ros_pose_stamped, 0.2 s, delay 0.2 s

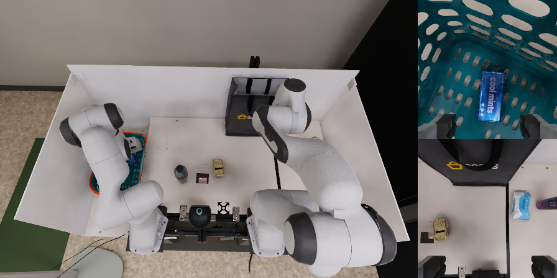R 335 -282 421, 3 -2 -100, 0 -100 2, 78. L 399 495 -54, -1 0 -100, 41 -91 0, 58. Camera -192 -5 1287, 47 0 -88, 2 -100 1
right_pose: {position: {x: 0.3349, y: -0.2818, z: 0.4207}, orientation: {x: 1.000, y: 0.000, z: 0.015, w: 0.011}}
right_gripper: {position: 0.0780}
left_pose: {position: {x: 0.3989, y: 0.4948, z: -0.0542}, orientation: {x: 0.978, y: 0.207, z: -0.007, w: 0.001}}
left_gripper: {position: 0.0585}

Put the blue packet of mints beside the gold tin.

left_pose: {position: {x: 0.4003, y: 0.4941, z: -0.0613}, orientation: {x: 0.978, y: 0.207, z: -0.011, w: 0.005}}
left_gripper: {position: 0.0586}
